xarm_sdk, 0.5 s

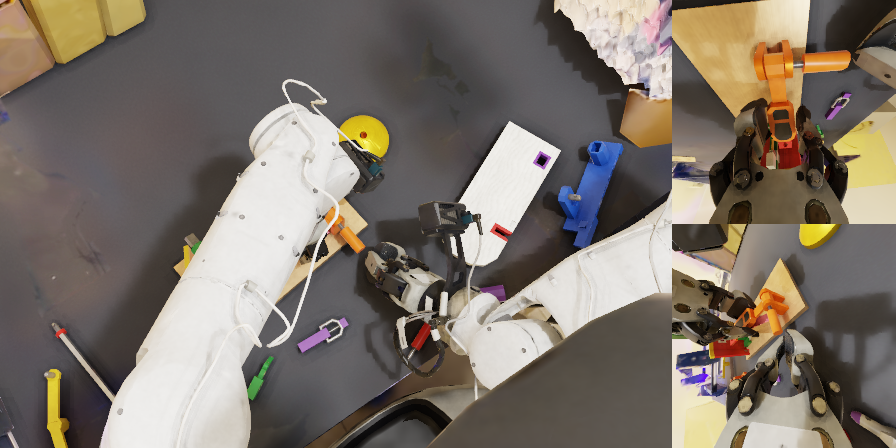R 360 -115 43, 85 22 -49, -24 -66 -71, 0. L 429 -43 55, -6 11 -99, -100 -6 5, 36. Camera 208 46 1001, 22 -15 -96, -56 -83 0
right.set_servo_cartesian([359.7, -115.2, 43.1, -124.6, -30.7, -56.3])
right.set_gripper_position(0)
left.set_servo_cartesian([429.0, -43.4, 55.5, 177.0, 6.7, -87.0])
left.set_gripper_position(255)

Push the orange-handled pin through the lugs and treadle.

right.set_servo_cartesian([372.0, -112.6, 43.8, -124.4, -30.8, -56.3])
left.set_servo_cartesian([426.1, -45.5, 54.5, 176.8, 6.5, -87.6])
left.set_gripper_position(0)
